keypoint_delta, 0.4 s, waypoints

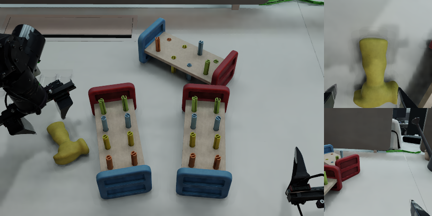R 285 584 369, -9 1 100, 100 -3 9, 88. L -244 663 493, 7 99 15, 87 -14 48, 63. Camera 746, 0 78 63, 100 0 0

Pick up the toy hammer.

R500500500 L509557513494502497500499504
